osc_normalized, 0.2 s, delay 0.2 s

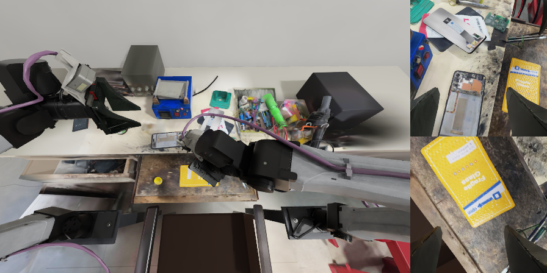R 166 -18 175, 29 50 -82, 85 -53 -2, 57. L 293 192 302, 21 -95 -22, -97 -23 9, 60. Camera 53 -4 633, 45 -1 -89, -2 -100 1

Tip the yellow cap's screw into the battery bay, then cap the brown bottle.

[-0.028, 0.159, -0.086, 0.009, -0.011, 0.075, -0.29, -0.002, 0.004, 0.001, 0.005, 0.010, -0.005, -0.39]
